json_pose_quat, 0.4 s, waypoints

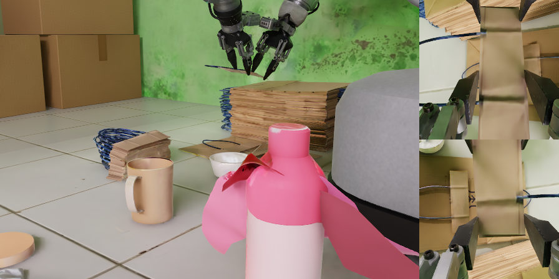R 486 -66 218, 21 44 -87, 96 7 27, 47. L 476 9 234, 26 -49 -83, -96 -8 -25, 47. Camera -418 817 325, 77 -60 -23, -62 -79 0
{"right": {"position": [0.486, -0.066, 0.218], "rotation": [0.068, -0.635, -0.729, -0.244], "gripper": 0.047}, "left": {"position": [0.476, 0.009, 0.234], "rotation": [0.089, 0.683, -0.671, 0.277], "gripper": 0.047}}

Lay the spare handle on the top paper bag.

{"right": {"gripper": 0.032}, "left": {"rotation": [0.089, 0.682, -0.671, 0.277], "gripper": 0.060}}
